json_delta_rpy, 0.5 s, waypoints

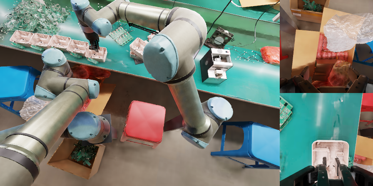R 505 277 76, 0 0 -100, -97 24 0, 21. L 271 440 51, 7 21 -98, 35 91 22, 87. Camera -87 121 790, 34 -11 -94, -13 -99 7

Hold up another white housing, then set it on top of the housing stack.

{"right": {"position": {"x": 1.6, "y": -1.7, "z": -17.0}, "rotation": {"roll": 0.0, "pitch": 0.0, "yaw": 0.1}, "grip": 0.23}, "left": {"position": {"x": 0.3, "y": 0.0, "z": 0.2}}}
